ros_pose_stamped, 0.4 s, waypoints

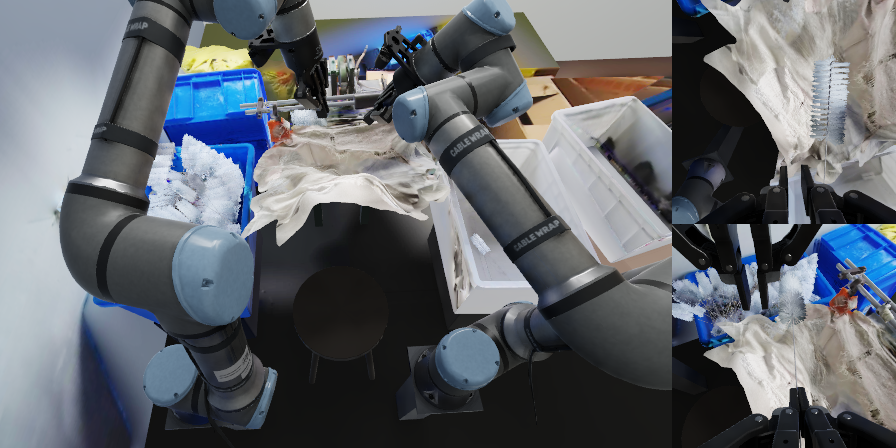R 462 -131 449, 21 55 -81, 93 -37 -1, 4. L 462 -27 476, -9 -25 -97, 94 -34 0, 15. Camera -174 -28 994, 55 -2 -83, -5 -100 -1
right_pose: {position: {x: 0.4619, y: -0.1309, z: 0.4495}, orientation: {x: -0.788, y: -0.533, z: -0.253, w: 0.176}}
right_gripper: {position: 0.0037}
left_pose: {position: {x: 0.4621, y: -0.0275, z: 0.4761}, orientation: {x: 0.811, y: 0.570, z: -0.109, w: 0.075}}
left_gripper: {position: 0.0149}

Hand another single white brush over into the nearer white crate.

right_pose: {position: {x: 0.5592, y: -0.2605, z: 0.3517}, orientation: {x: -0.818, y: -0.461, z: -0.288, w: 0.188}}
right_gripper: {position: 0.0002}
left_pose: {position: {x: 0.4620, y: -0.0274, z: 0.4760}, orientation: {x: 0.811, y: 0.570, z: -0.108, w: 0.076}}
left_gripper: {position: 0.0151}
